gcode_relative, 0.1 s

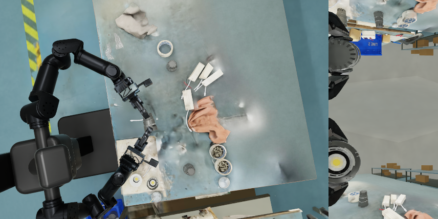R 458 56 278, 67 74 0, 0 0 -100, 73. L 452 110 278, 42 -91 0, 0 0 100, 74. Camera 536 85 1464, 1 4 -100, 98 -20 0

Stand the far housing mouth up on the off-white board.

T1 G91 G1 X0.0 Y0.0 Z0.0 A0.0 B0.0 C0.0 S48.3
T2 G91 G1 X1.5 Y2.3 Z0.2 A0.1 B-0.1 C0.2 S77.6
